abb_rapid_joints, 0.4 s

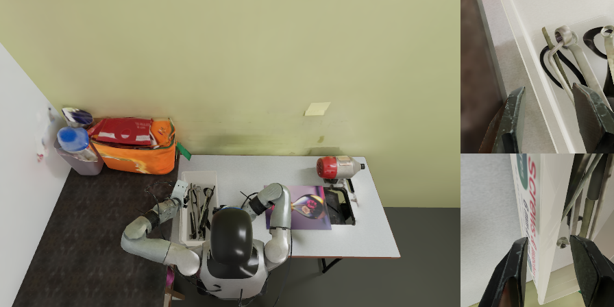R joints -108 -28 110 -36 -9 37 33, 218 60 102, 32 41 -86, -7 91 41, 32. L joints 65 118 47 -24 -103 16 17, 296 218 110, 65 -12 -75, -28 -95 -9, 36. Camera -152 21 1124, 56 -1 -83, 0 -100 1
T_ROB_R: MoveAbsJ [-107.9,-28.0,110.0,-36.1,-8.6,37.0,32.8], vmax, fine, tool0;
T_ROB_R: g_MoveTo 32.1;
T_ROB_L: MoveAbsJ [64.9,117.5,47.2,-23.9,-102.7,15.7,16.5], vmax, fine, tool0;
T_ROB_L: g_MoveTo 35.7;

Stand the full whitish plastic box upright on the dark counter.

T_ROB_R: MoveAbsJ [-107.0,-26.7,110.6,-34.2,-8.9,36.9,32.3], vmax, fine, tool0;
T_ROB_R: g_MoveTo 0.0;
T_ROB_L: MoveAbsJ [66.5,119.2,46.5,-22.5,-102.0,13.5,16.0], vmax, fine, tool0;
T_ROB_L: g_MoveTo 0.0;
